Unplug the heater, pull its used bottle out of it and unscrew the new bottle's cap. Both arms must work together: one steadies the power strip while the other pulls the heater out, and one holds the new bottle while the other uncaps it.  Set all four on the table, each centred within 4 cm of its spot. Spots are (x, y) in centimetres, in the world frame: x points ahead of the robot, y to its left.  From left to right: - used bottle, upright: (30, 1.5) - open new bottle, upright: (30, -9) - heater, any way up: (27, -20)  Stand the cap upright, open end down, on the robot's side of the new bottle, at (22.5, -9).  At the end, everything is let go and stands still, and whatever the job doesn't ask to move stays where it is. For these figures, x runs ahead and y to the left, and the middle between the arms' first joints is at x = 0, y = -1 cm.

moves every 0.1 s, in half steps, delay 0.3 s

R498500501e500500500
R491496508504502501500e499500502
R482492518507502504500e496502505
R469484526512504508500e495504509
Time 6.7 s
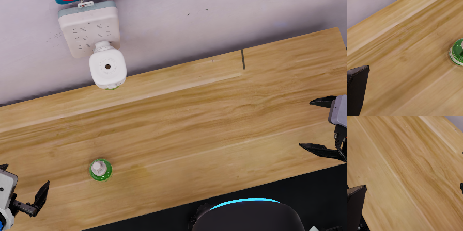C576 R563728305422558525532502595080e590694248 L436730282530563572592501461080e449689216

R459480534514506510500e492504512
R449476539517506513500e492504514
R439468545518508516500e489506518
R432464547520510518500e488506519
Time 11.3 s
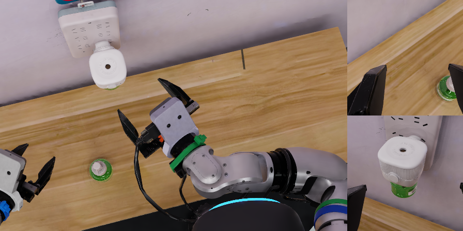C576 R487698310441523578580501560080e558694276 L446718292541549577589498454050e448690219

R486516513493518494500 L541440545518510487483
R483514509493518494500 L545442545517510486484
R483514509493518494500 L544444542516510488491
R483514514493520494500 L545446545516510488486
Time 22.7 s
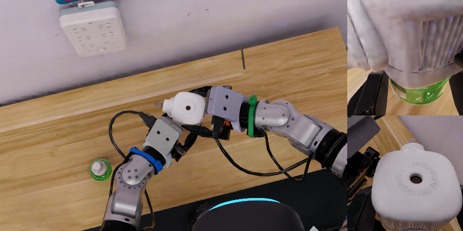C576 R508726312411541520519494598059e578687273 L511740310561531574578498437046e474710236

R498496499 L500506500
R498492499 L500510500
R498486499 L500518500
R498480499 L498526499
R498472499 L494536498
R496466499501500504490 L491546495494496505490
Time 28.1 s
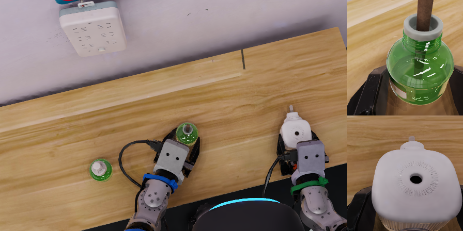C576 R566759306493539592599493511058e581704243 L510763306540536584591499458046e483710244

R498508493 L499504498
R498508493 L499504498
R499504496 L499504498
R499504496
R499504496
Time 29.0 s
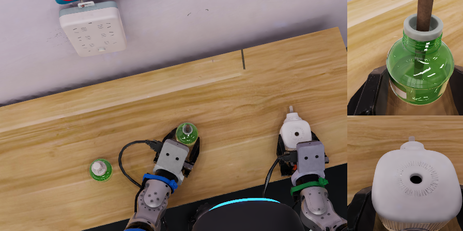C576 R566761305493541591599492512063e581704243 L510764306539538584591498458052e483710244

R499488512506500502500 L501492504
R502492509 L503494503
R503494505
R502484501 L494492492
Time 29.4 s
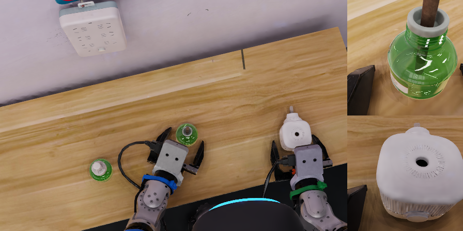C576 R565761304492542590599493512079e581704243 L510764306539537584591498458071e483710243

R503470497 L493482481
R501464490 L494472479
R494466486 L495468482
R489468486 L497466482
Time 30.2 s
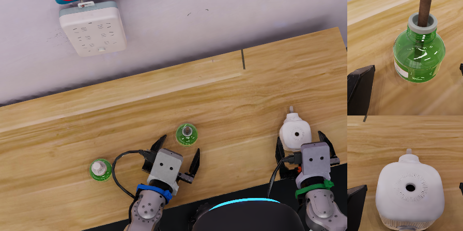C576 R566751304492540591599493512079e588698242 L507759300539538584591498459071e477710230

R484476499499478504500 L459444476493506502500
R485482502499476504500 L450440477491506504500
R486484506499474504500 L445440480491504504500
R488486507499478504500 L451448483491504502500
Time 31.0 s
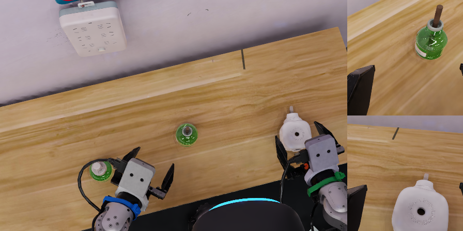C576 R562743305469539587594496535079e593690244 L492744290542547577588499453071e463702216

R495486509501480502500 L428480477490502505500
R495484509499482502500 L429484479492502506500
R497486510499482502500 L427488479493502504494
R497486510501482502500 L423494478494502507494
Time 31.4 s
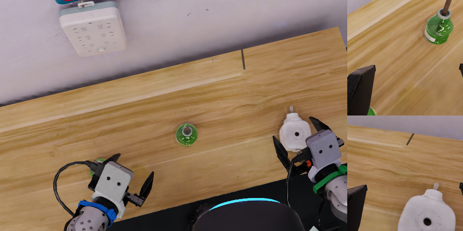C576 R560741306457537582588498548079e594689245 L481740285543554572587498450068e456696213

R499486510501482502500 L421498477494500507500
R504488509502490501500 L443496488496500505500
R503488511502492501500 L451496490496500505495
R504490509502494501500 L453496488496500505495
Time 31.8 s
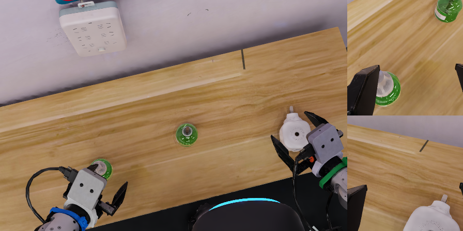C576 R558739307446537576581500558079e595687247 L470739281544559568585497448062e452690211

R505488512502494501500 L453496488496498505500
R505490510502494501500 L459496492498498506500
R505490510 L462496493
R505492510502498501500 L466496494498498506500
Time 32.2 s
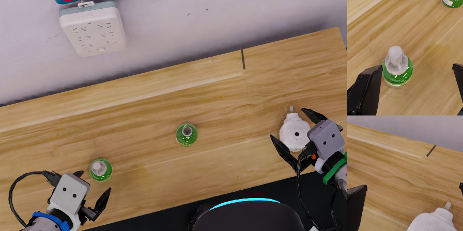C576 R557738307441536572578500563079e595687248 L464739278544562565584497447058e450688211

R504490509 L466496494
R507490510502498501500 L468496495
R506492508 L468496495499498504500
R507492510502498501500 L472494496
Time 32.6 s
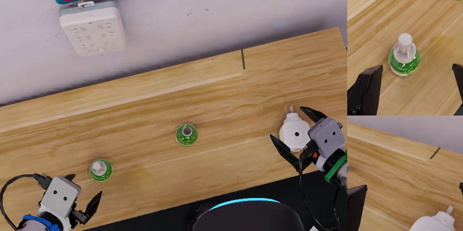C576 R557737308438536570575501566079e595687248 L461739277543563564584497446058e450687211

R507492510 L476494497
R507492510 L481494501
R506494508 L483494501
R506494508 L483494501
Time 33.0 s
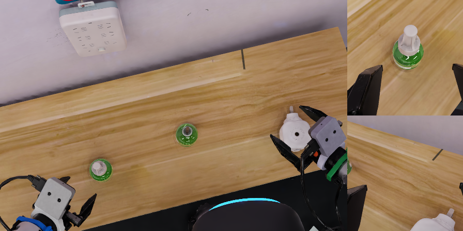C576 R556737308436536568573501568079e595686249 L459739276544564564584496446058e449686211

R507496506 L483494501
R505496506 L487496500
L494498500
hold
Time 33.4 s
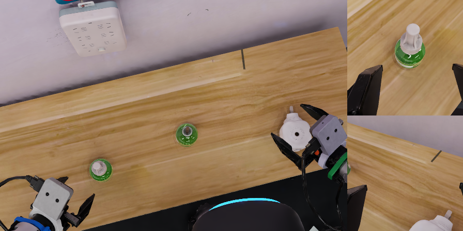C576 R557736309437535569574501567079e595686249 L458739276543564564584497446058e449686211

hold
hold
L509516513
L519532527
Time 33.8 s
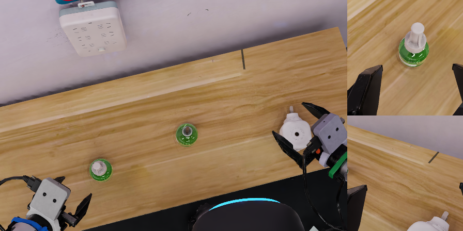C576 R557736309437535570574500567079e595686249 L457739276542564564585498447058e449687212

L528548531
L531554524
L521540513
L519534512
L519532514
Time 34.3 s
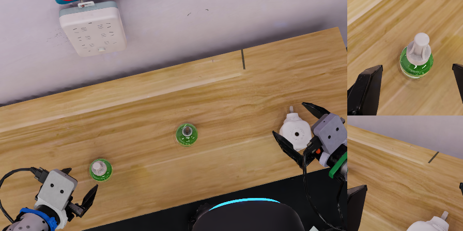C576 R557736309437535570574500567079e595686249 L460744282542563565585498447058e450691215

L519526514
L516524509498502501495
L516520509498502501495
L516518511
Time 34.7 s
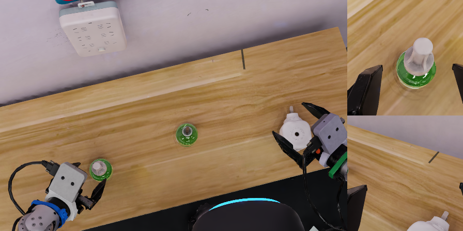C576 R557736309437535569574501567079e595686249 L463749285542564565585498447058e452695219

L513512506
L511512505
L512512508
L515514513
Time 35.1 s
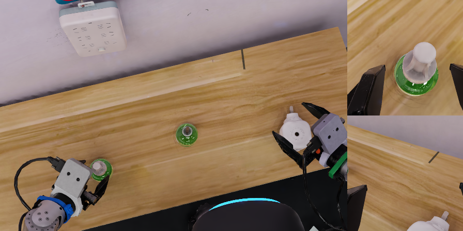C576 R557736309437535569574501567079e595686249 L464751286542564564585498447054e452697221

L516514511
L513510506
L510506503
L510502503
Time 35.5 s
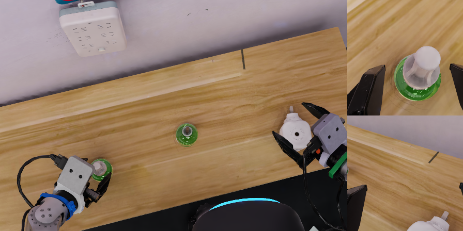C576 R557736309437535569574501567079e595686249 L465753288541565564585497448053e453698223

L510502503
L512502503
L510502503
L508502500
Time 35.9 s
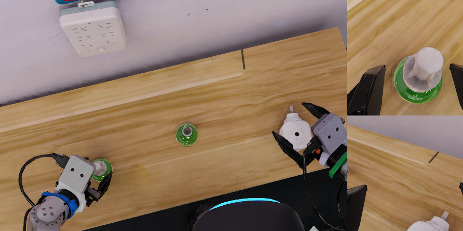C576 R557736309437535569574501567079e595686249 L465754288541565564585497448053e453698223

L504500499
hold
hold
hold
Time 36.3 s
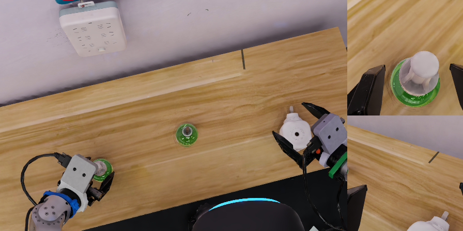C576 R557736309437535569574501567079e595686249 L466754288542565564585497447053e454698223

hold
L500502500500500500460
L500502500500500500460
L500502500500500500470
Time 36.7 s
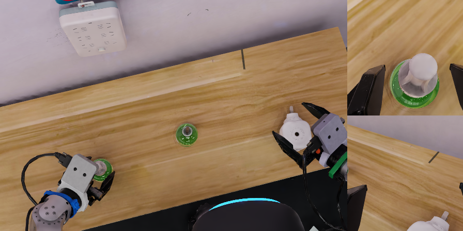C576 R557736309437535569574501567079e595686249 L466754288542565564584498447053e454698223

L500500500500500500482
L500500500500500500482
L500500500500500500482
R492498498500492500500 L502478501500506500490
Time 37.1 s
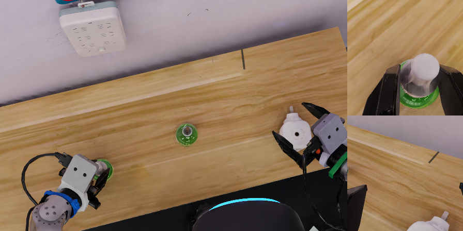C576 R557736309437535569574501567079e595686249 L466754288542564564584498447028e453698223

R484496497500482500500 L504456501500512500490
R480496496501476498500 L517440505500522500490
R482498497499474498500 L530434513502526499490
R479500494498474499500 L546438515501534498490
R477500493498474499500 L553440520503536497490
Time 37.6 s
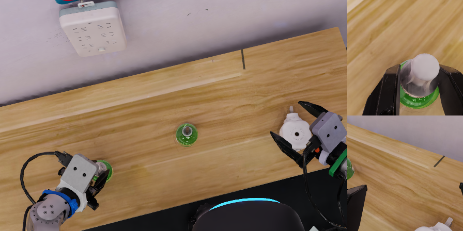C576 R555734310431534564568500573079e594686250 L467749288545566560581498441028e451696224

R478502491498474499500 L561444518501540498490
R479502492496474499500 L568450516499542498490
R487504494496484499500 L545466509499530498490
R487504494499484498500 L546470507499530498490
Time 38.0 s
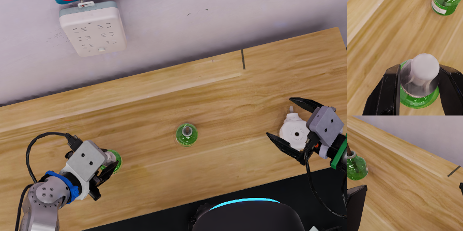C576 R551733310422533553556500583079e593686253 L475739291558565550566499425028e448693228

R483502493498480499500 L551464511498534499490
R487502496498484499500 L540468512502526501490
R487502494498482499500 L543476509499528502490
R483500495498480499500 L555476512499534502490
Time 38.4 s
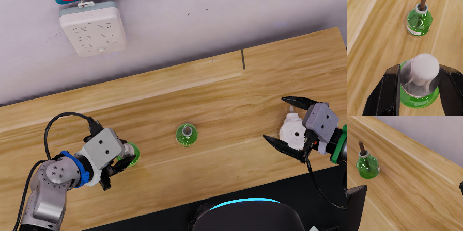C576 R548732309416534543546500589079e592687255 L484732294568564536549498413028e446692236

R487500496499484498500 L544478515502526501490
R487502494499484498500 L547490510498526499490
R485502494499480498500 L556492514498532499490
R488502499500484500500 L549490518502526501490
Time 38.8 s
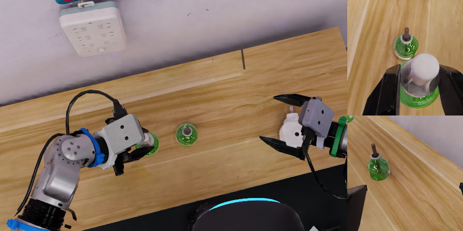C576 R546731309412534534536501593079e590688258 L493728297574564524532498405028e448692245

R488502497498484499500 L548500514499526502490
R487500496498482499500 L558502515499532502490
R488498499501484498500 L553496520502528501490
R487500496501484498500 L549502518501526502490
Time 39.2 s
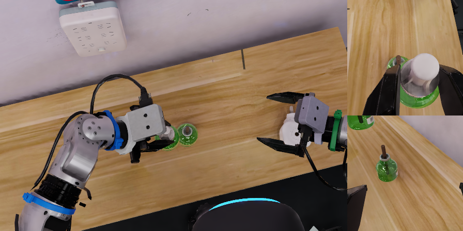C576 R544731308409534525527501596079e588688261 L501727298576564511516497401028e452692254

R487500496501482498500 L549500517502526501490
R484498497500482500500 L555496520502528499490
R492502498498490499500 L529498515502516501490
R494502498498492499500 L523498513502514501490
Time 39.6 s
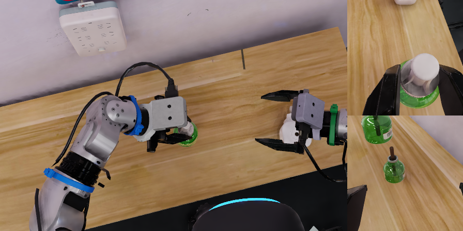C576 R541730308407534515516501599079e586689263 L512727301577563496498497400028e459692263

R492500498500492500500 L526494512502514501490
R492500500500492500500 L529492515502514499490
R494500500500492500500 L521494513502512499490
R494500500500494500500 L518494511504510499490
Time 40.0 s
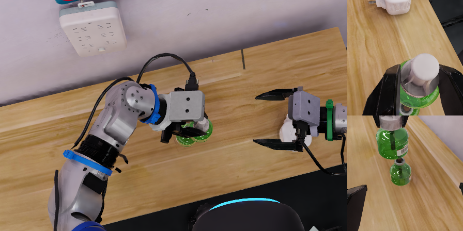C576 R540730308406534509510502599079e584690265 L518728303576564488487496401028e465692268

R494498500501494498500 L519490512504510499490
R494498500 L519490512504510499490
R492500500500494500500 L519490512502510499490
R494502498 L516490509502508499490
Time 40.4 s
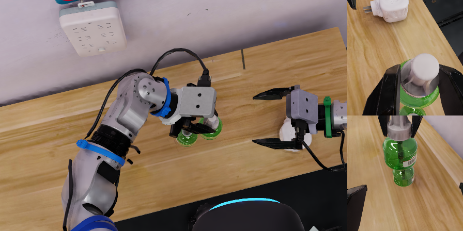C576 R539730308406534506507502600079e583690266 L521729304575564483481496402028e470691272

R496502501 L510490507
L507490506
R496498501 L506488508
L507486506
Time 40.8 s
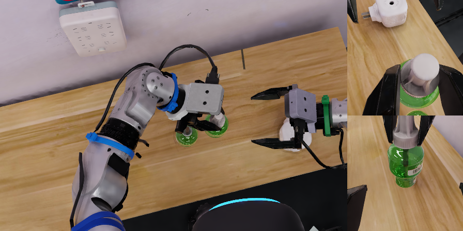C576 R539730307406534504505502600079e582690267 L523729305575564480478496403028e473690274

L507486506
L507486506
L505490506
L503494503
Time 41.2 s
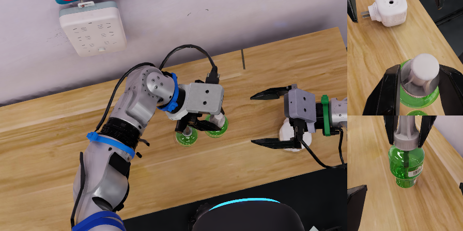C576 R539729307406534503504502600079e582690267 L523729305574564480477496403028e474689274

L501496502
hold
hold
R483506501
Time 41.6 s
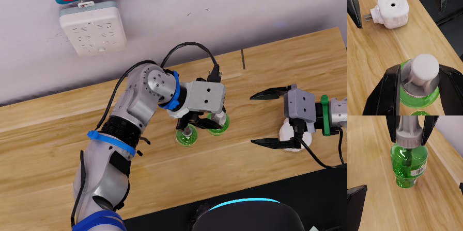C576 R538729307406534503504502600079e582690267 L523728306574564480476497403028e474689274

R464512502
R452518499
R453522497
R457520498
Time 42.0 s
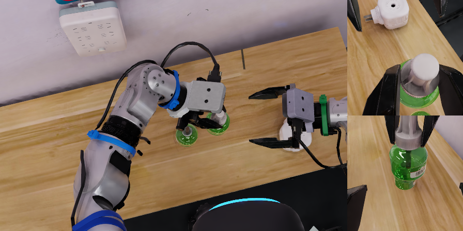C576 R536730308406533504505501600079e581691267 L524728306575564480476497403028e474689274

R463518499
R477512500
R482512499501498498492
R484512499501498498492
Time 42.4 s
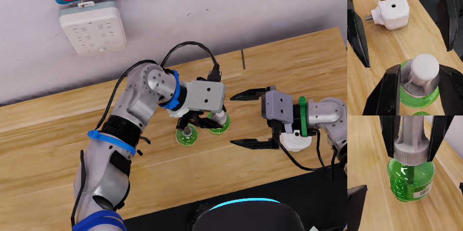C576 R528733308406533504504501600079e578692269 L524728306575563480476497403028e474689274

R482512499501498498495
R490508499
R490508499501500498494
R487508500501500498494
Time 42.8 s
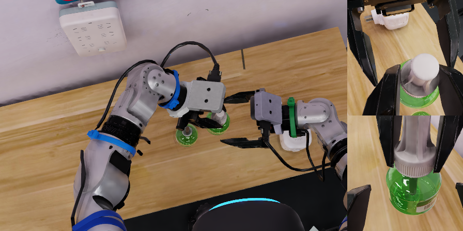C576 R524734308406533503504501600072e576694269 L524728306575563480476497403028e474689274

R484508499
R485510500
R492508498
R498506499
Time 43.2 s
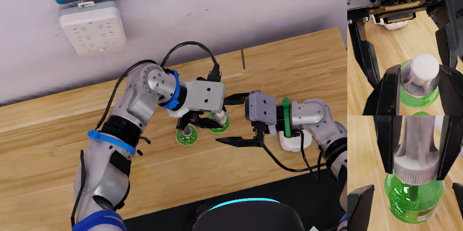C576 R522735308406533503504501600067e575694270 L524728306575563480476497403028e474689274

hold
hold
hold
hold
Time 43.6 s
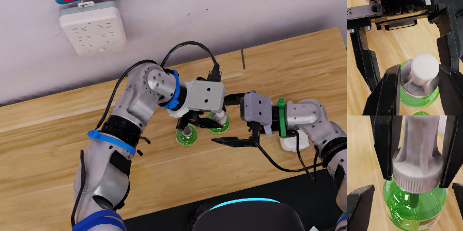C576 R521735308406534504504501600066e574695270 L524728306575563480476497403028e474689274

R499502498499498498464
R499500498498500499464
R499500498500500500478
R500500500500500500485
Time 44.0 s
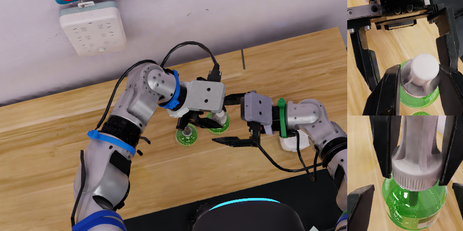C576 R521736308406534503504501600053e574694270 L524728306575563480476497403028e474689274

R500500500500500500485
R500500500500500500485
R499500502500516500490 L502500501500484500490
R499500502500530500490 L501500502500468500490
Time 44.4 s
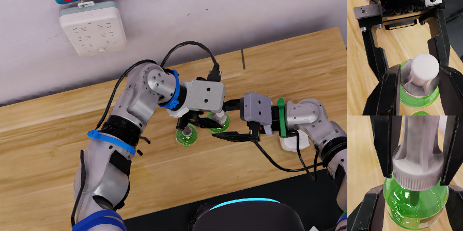C576 R521736308406535503504501600046e575694269 L523728306575563480476497403028e473690274

R496498499499538502490 L502498501500458500490
R495498503499542502490 L499496504499454502490
R495498503500542500490 L499496504499454502490
R497498503500542500490 L498496506500454500490
R498498501500542500490 L499496504500456500490
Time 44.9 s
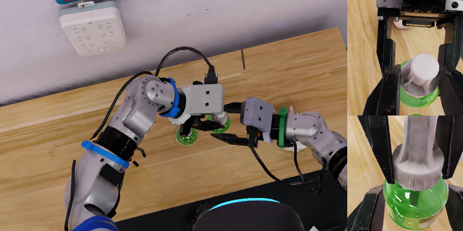C576 R521736308409535523524501597046e580693266 L524728306577564497498497400028e469693270

R499496502500542500490 L499496504500456500490
R499496502500542500490 L498494506500454500490
R501498502500542500490 L496494505500454500490
R501498502500538500490 L494492505499458502490
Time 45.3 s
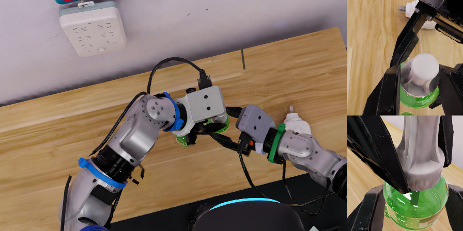C576 R521736309418535546549501587046e584693261 L524728306574564518525497403028e467697264

R498498501502534501490 L493490502501462502490
R496496501502520501490 L491488502501476502490
R496500499502510501490 L494486500499488502490
R498504499 L494482500
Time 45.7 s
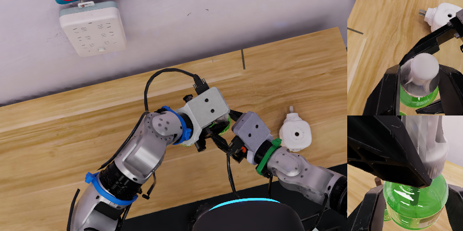C576 R522737309433536564569501572046e585695259 L525726307568564536549497413028e470701260

R499512498 L494480498
R506516500 L495480494
R509518498502502501490 L493480494
R526512503502512501490 L484486491
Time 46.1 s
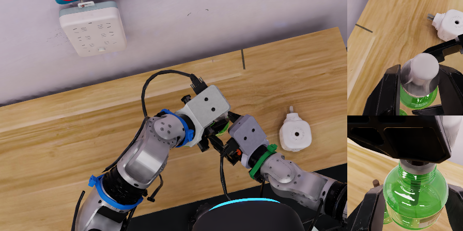C576 R522738309436536567573501569046e584697257 L525722307566564539553498415028e471702261

R535506508502520501490 L475494486
R536500511502520501490 L472500488
R533494514504518501490 L476504489
R528494512501516502490 L482504491
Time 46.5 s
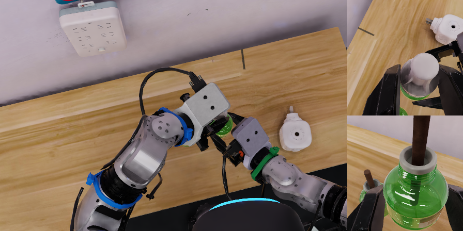C576 R525741309440537571576501565046e584698256 L523718306566564539553498415028e470701261

R522494509501514502490 L482506491
R521494508501512502490 L484506491
R519494506501510502490 L485506494
R519494508502510501490 L485504494
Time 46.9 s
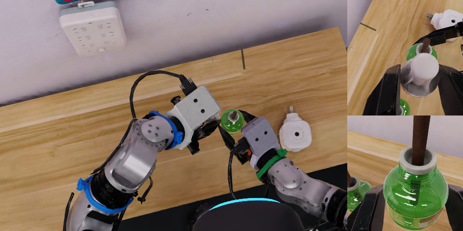C576 R530741311447536577582500557046e584698254 L520718305566564539553497415028e467701260

R517496505502510501490 L485504494
R513496504501508502490 L488506492
R508496502 L491506495
R504496501 L493508496
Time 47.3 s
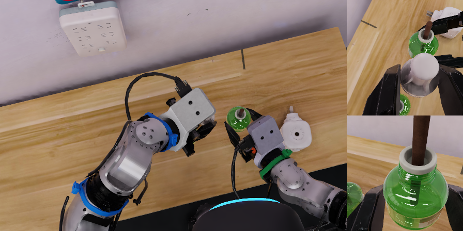C576 R533741312451536580585499552046e585698254 L518718304566564539553497415028e466701259

R504496501 L494506498
R504496501 L494506498
L495508496
L497506497
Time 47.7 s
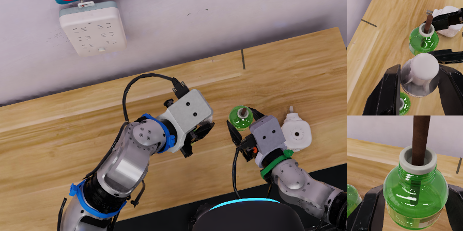C576 R534741312452535581586500551046e585698253 L517718304566564539553497415028e465701258

L498504499
hold
hold
hold
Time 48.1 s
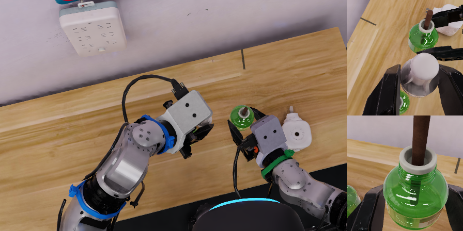C576 R534741312453535581586500550046e585698253 L517718304566564539553497415028e465701258

R504530501497510497490
R507560504495520496490
R509556505495518496490
R515554504496514493490
R512548503497512495490
R508552502497512497490
